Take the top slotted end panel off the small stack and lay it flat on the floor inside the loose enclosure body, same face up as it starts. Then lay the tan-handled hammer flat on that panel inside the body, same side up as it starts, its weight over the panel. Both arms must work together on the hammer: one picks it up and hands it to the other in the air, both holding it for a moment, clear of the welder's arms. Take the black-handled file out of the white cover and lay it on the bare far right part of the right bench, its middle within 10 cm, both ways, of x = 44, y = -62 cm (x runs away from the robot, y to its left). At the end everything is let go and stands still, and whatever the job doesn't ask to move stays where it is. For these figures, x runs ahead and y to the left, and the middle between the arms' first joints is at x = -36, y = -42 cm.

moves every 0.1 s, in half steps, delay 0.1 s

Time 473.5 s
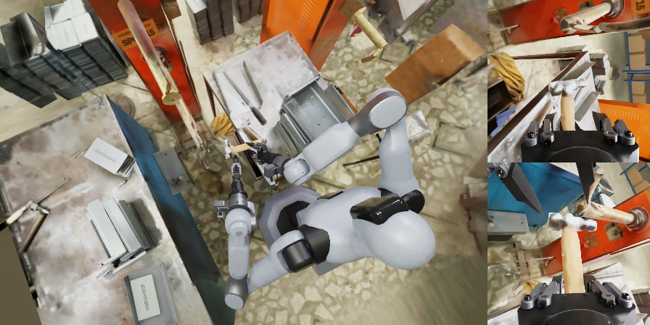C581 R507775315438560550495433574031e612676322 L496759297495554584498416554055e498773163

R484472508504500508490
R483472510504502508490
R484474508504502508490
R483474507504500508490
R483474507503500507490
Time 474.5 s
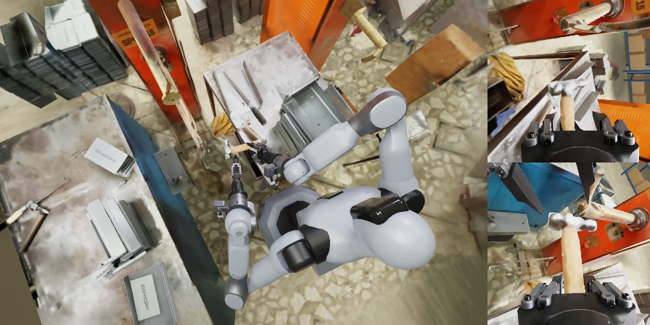C581 R507775315437560550495433574031e612676322 L496759297495554584498416554055e498773163

R484474508504502505490
R484476506504500505490
R483472507504500508490
R483472507504500508490
R484474508504500508490
R484474508504500508490
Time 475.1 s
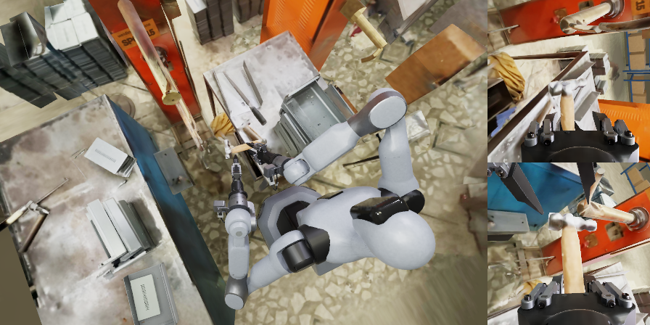C581 R507775315438560550495433574031e612676322 L496759297495554584498416554055e498773163

R484474508503500507490
R484474508503500507490
R484474508504502508490
R484474508504502508490
R483474507503500507490
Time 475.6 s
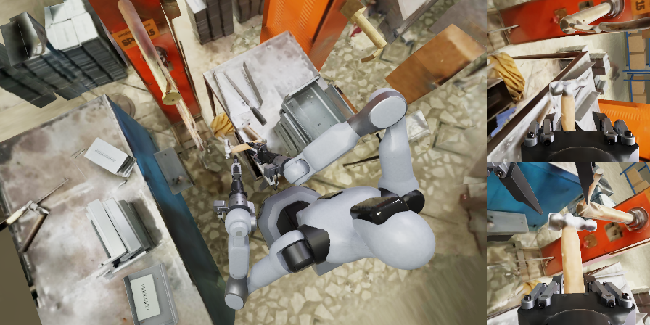C581 R507775315438560551496433574031e612676322 L496759297495554584498416554055e498773163

R484476506503500507490
R484474508504500508490
R484472508504500508490
R484474508503500507490
R484476508504502505490
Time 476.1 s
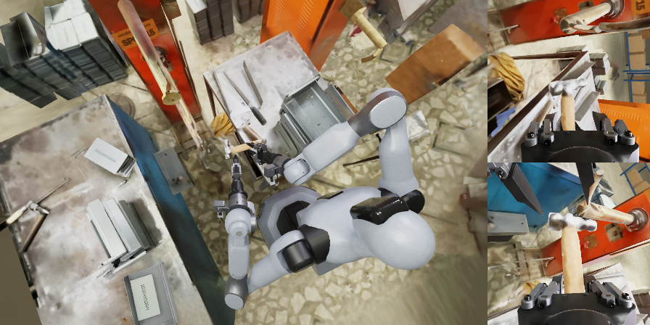C581 R507775315437560550495433574031e612676322 L496759297495554584498416554055e498773163

R484474508505502506490
R483472507504500508490
R483472507504500508490
R483474507503500507490
R483474507503500507490
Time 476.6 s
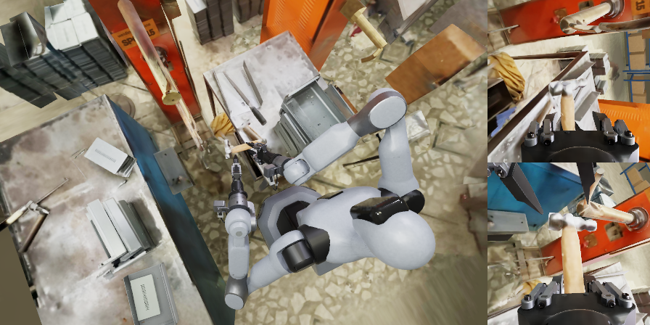C581 R507775315438560550495433574031e612676322 L496759297495554584498416554055e498773163

R484474508504500508490
R483472510504500508490
R484474508503500507490
R484474508503502507490
R484474508504502508490
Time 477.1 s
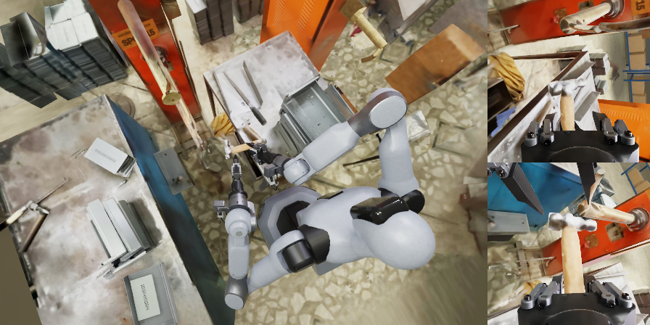C581 R507775315438560550495434575031e612676322 L496759297495554584498416554055e498773163

R484472508504500508490
R483474507503500507490
R484476508503500507490
R484474508504500508490
R484474508504500508490
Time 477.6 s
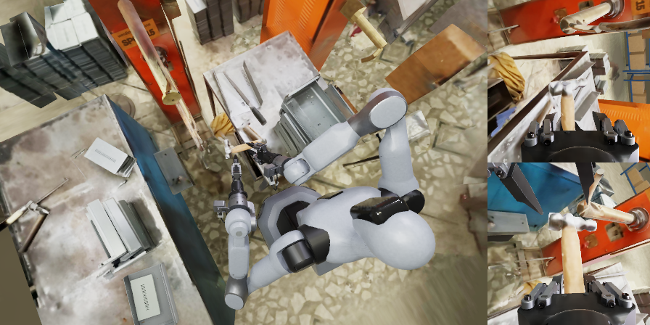C581 R507775315438560550495433574031e612676322 L496759297495554584498416554055e498773163

R485476507504502505490
R484476508504502505490
R483472507504500508490
R481470509504500508490
R484472508504500508490
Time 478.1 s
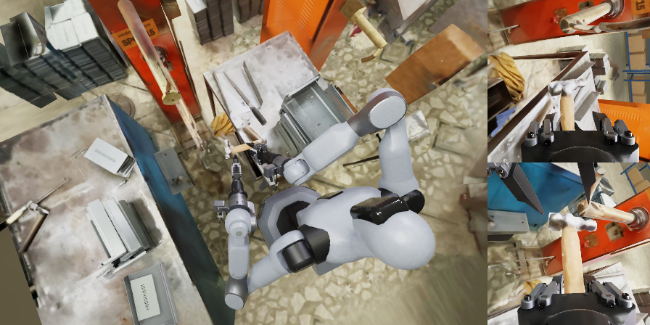C581 R507775315438560550495433574031e612676322 L496759297495554584498416554055e498773163

R484474508504500508490
R484474508504500508490
R484474508503502507490
R484474508503502507490
R483472510504500508490
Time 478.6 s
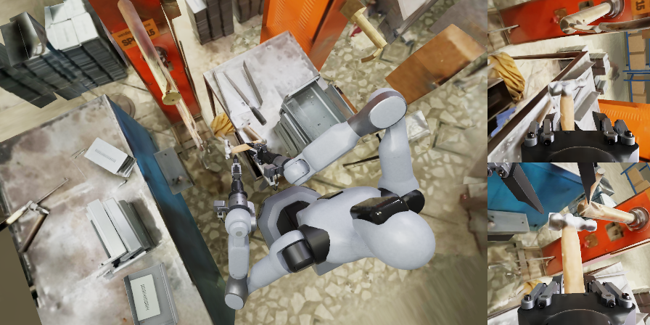C581 R507775315438560550495433574031e612676322 L496759297495554584498416554055e498773163

R483472510504500508490
R484474508503500507490
R485476507503500507490
R484476508504500508490
R484474508505502506490
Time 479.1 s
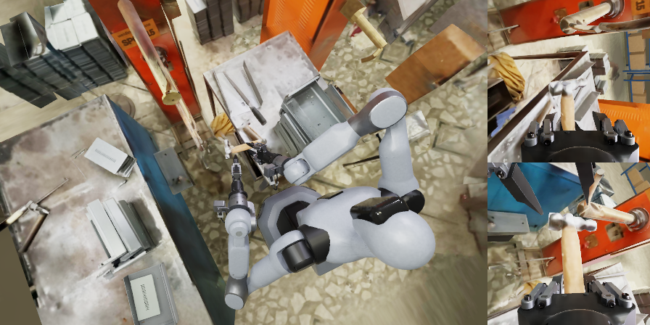C581 R507775315437560550495433574031e612676322 L496759297495554584498416554055e498773163

R486476509504502505490
R483474507503500507490
R483472507504500508490
R483472507504500508490
R483472507504500508490
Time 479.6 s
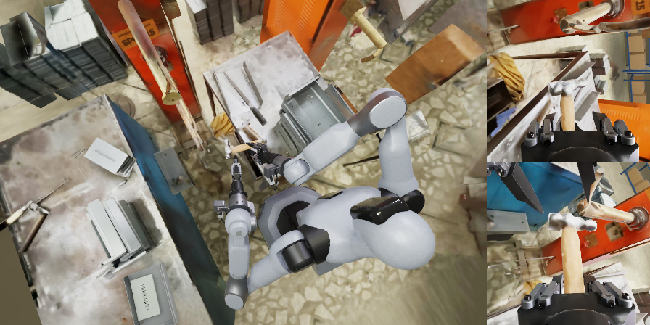C581 R507775315438560550495433574031e612676322 L496759297495554584498416554055e498773163

R483474507503500507490
R483474507503500507490
R484472508504500508490
R484472508504500508490
R484474508504502508490
R484474508504502508490
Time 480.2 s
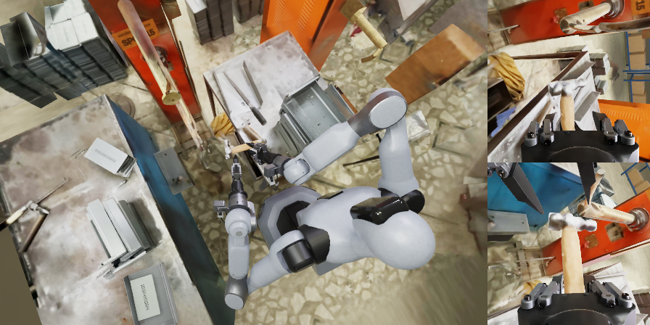C581 R507775315438560550495433574031e612676322 L496759297495554584498416554055e498773163

R483474507503500507490
R483476507503500507490
R484474508504500508490
R484472508504500508490
R484474508503502507490
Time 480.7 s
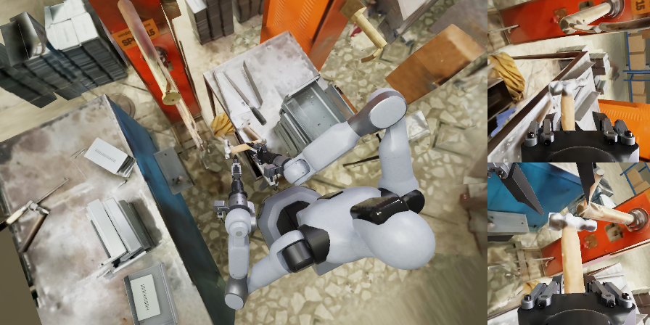C581 R507775315437560550495433574031e612676322 L496759297495554584498416554055e498773163

R484476508503502507490
R484474508504500508490
R483474507504500508490
R484476508504500505490
R484476508504500505490
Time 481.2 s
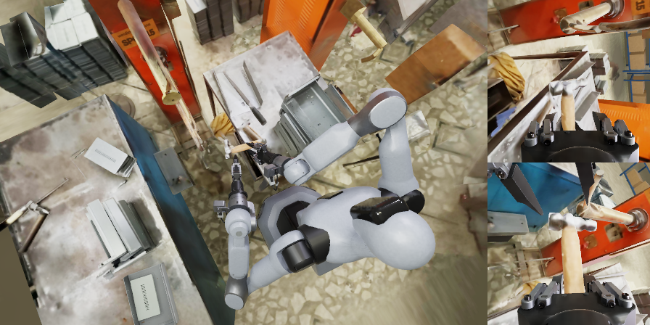C581 R507775315438560550495433574031e612676322 L496759297495554584498416554055e498773163

R484474508503502507490 L503522520500498497500
R484474508504502508490 L505544538499498494500
R483472507504500508490 L510552537497502493500
R483474507503500507490 L506534522
R484474508503500507490 L503524520e495516524
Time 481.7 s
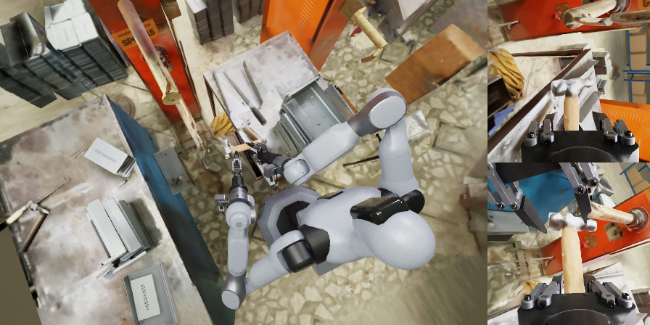C581 R507775315438560550495433574031e612676322 L497765303496554584496416554055e496772164

R484474508504500508490 L500520524498498499500e495520531
R484474508504500508490 L502520524
R484474508503500507490 L502516518
R484474508503500507490 L501514516
R484474508504502508490 L499510514e502516521
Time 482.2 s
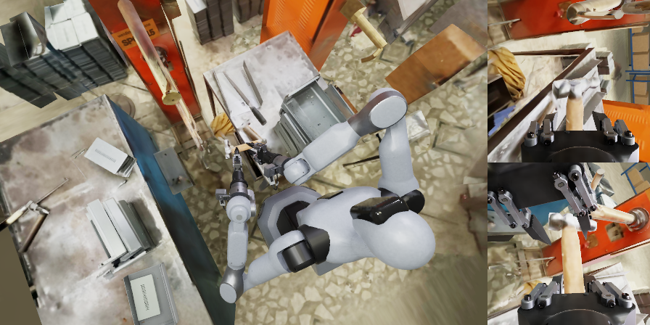C581 R507775315438560550495434575031e612676322 L497770308496555584495416554055e495774168

R484474508504502508490 L498510513e504520522
R484476506503500507490 L501508513
R484476506503500507490 L501510513
R483474507504500505490 L501508513
R484474508505500506490 L500506507498500499460
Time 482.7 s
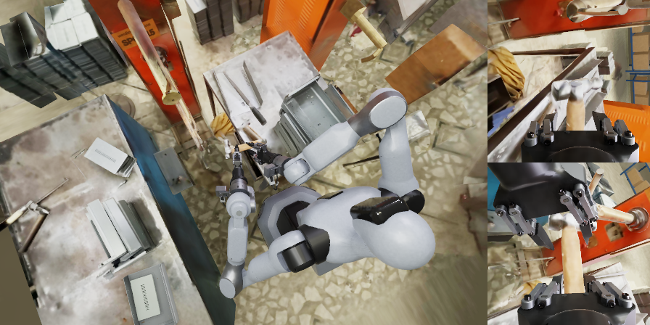C581 R507775315438560550495433574031e612676322 L497772311496555584495416554055e495776171

R483474507504500508490 L499502502498500499460e504510508
R483474507504500508490 L499502502500500500460e508510506
R484474508503500507490 L499502502501500498472
R484474508503502507490 L500502500501500498472
R483474507504502508490 L498500499500500500472
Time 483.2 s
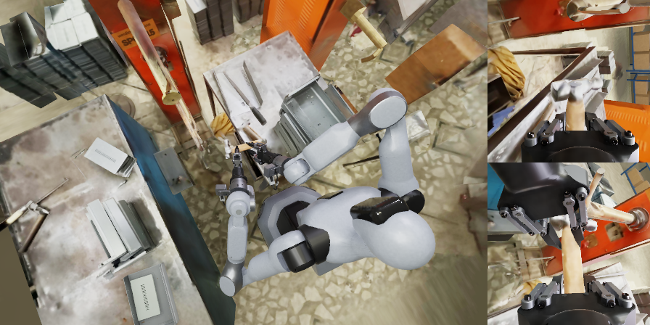C581 R507775315438560550495433574031e612676322 L497773312496555584495416555029e495777172

R483472507504500508490
R483472507504500508490
R483474507503500507490
R483474507503500507490
R484474508504500508490
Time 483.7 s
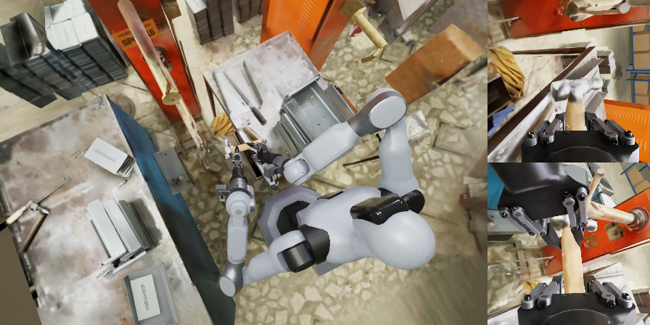C581 R507775315438560550495433574031e612676322 L497773312496555583495416555029e495777172

R484472508504500508490
R484472508504502508490
R484474508503502507490
R484474508503500507490
R483474507503500507490
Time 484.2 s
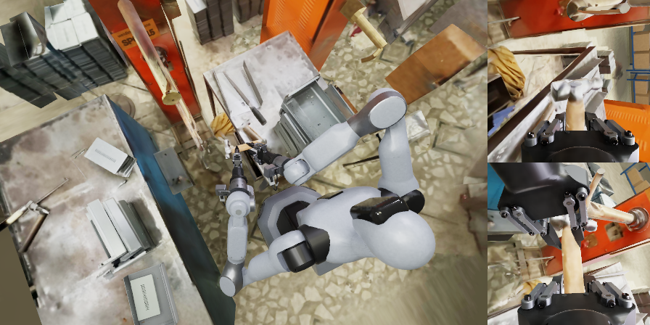C581 R507775315438560550495433574031e612676322 L497773312496555584495416555029e495777172

R484474508504500508490
R484474508504502508490
R484474508504502508490
R484474508503500507490
R484474508503500507490
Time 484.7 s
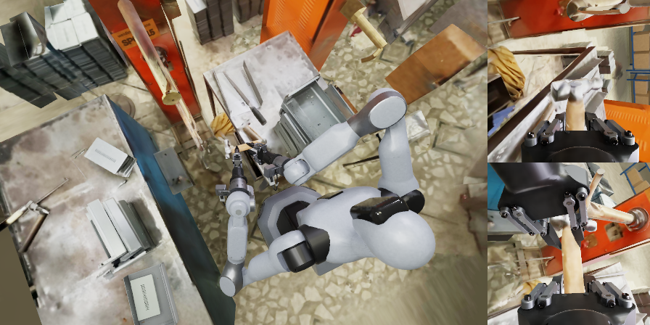C581 R507775315438560550495433574031e612676322 L497772312496555584495416555029e495777172

R484474508503500507490
R484474508504502508490
R484474508504502508490
R484474508503500507490
R484474508503500507490
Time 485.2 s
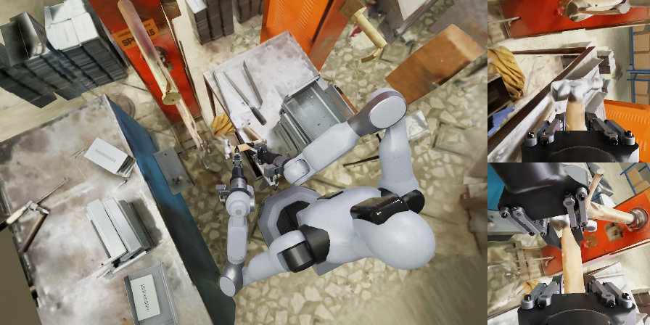C581 R507775315438560550495433574031e612676322 L497772312496555584495416555029e495777172

R484474508504502508490
R484474508504502508490
R484474508503500507490
R484474508503500507490
R484474508504500508490
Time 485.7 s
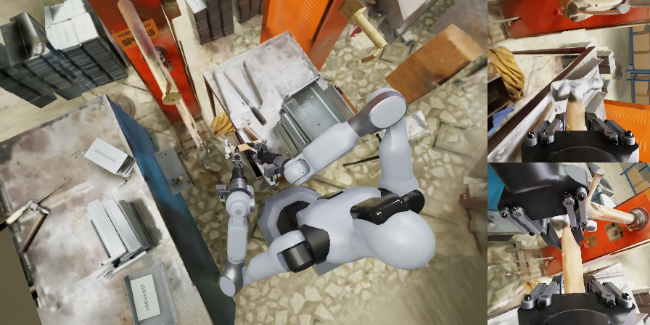C581 R507775315438560550495433574031e612676322 L497772312496555584495416555029e495777172

R484474508504502508490
R484474508503502507490
R484474508503500507490
R484474508503500507490
R484474508504500508490
